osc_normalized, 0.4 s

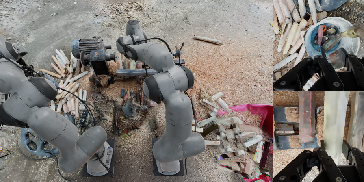R 644 -1 220, -10 4 -99, -1 100 4, 36. L 483 703 298, -14 0 -99, 0 100 0, 32. Camera -35 -33 1245, 38 0 -92, -1 -100 -1

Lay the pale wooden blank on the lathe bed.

[-0.003, 0.000, -0.077, 0.000, 0.000, 0.000, 1.00, 0.000, 0.000, 0.000, 0.000, 0.000, 0.000, 0.28]
